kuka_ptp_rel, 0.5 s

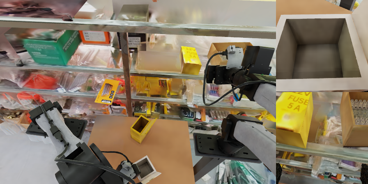R joints -3 38 17 -12 -12 -7, 265 -294 431, 83 15 -54, 17 -99 0, 94. L joints -128 166 48 62 -57 -56, -76 -16 109, 47 -75 -47, -82 -57 7, 77. Camera -245 -33 851, 65 8 -76, 13 -99 0

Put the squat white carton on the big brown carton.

R: GRIP(94.0)
L: PTP_REL {A1 0.03, A2 2.08, A3 1.68, A4 0.15, A5 0.07, A6 -0.01}
L: GRIP(70.3)
